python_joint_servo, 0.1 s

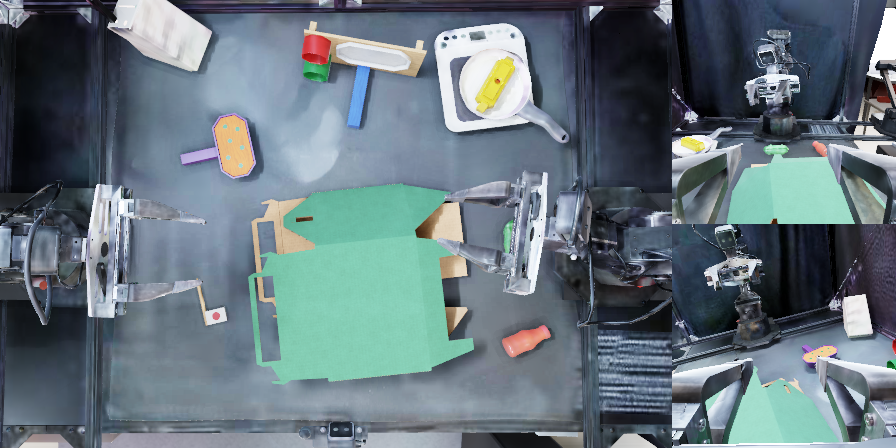R joints 2 -40 69 30 -28 -15, 35 -138 241, 19 98 -10, 96 -21 -19, 50. L joints 0 -55 70 0 -15 -2, -5 174 285, -2 -100 0, -100 2 4, 62. Camera 2 4 852, 4 1 -100, 0 -100 -1
right.servo_j([0.043, -0.691, 1.199, 0.531, -0.488, -0.265])
right.gripper.move(0.050)
left.servo_j([-0.004, -0.968, 1.225, 0.008, -0.262, -0.040])
left.gripper.move(0.062)

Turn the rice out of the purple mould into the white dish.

right.servo_j([0.083, -0.548, 1.162, 0.718, -0.598, -0.342])
